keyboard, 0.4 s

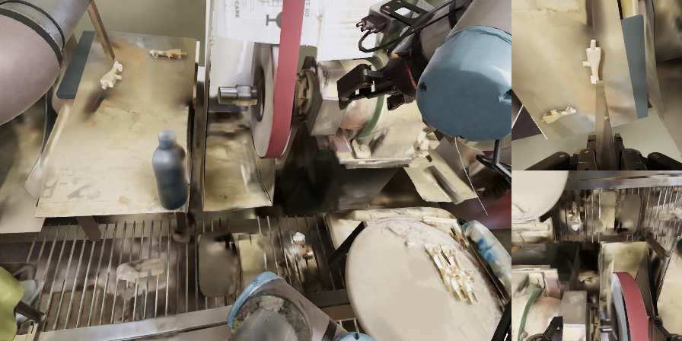R 235 298 411, -7 88 47, -99 -1 -14, 88. L -414 394 887, -1 81 58, -99 -10 12, 21. Camera 722, 12 77 62, 99 -15 0

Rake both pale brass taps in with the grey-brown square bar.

L> d40 f16 w41 i5 e20 j8 x21
